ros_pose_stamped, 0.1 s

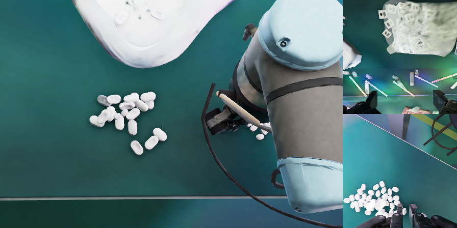R 305 -121 20, 0 0 -100, -48 88 0, 15. L 371 362 418, 47 0 -88, -1 100 0, 87. Camera 96 41 790, 27 -8 -96, 0 -100 9
right_pose: {position: {x: 0.3046, y: -0.1213, z: 0.0201}, orientation: {x: 0.249, y: -0.968, z: 0.001, w: 0.001}}
right_gripper: {position: 0.0150}
left_pose: {position: {x: 0.3713, y: 0.3618, z: 0.4183}, orientation: {x: -0.004, y: 0.971, z: -0.001, w: 0.241}}
left_gripper: {position: 0.0872}

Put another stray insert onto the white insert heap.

right_pose: {position: {x: 0.3047, y: -0.1213, z: 0.0247}, orientation: {x: 0.250, y: -0.968, z: 0.001, w: 0.001}}
right_gripper: {position: 0.0141}
left_gripper: {position: 0.0873}
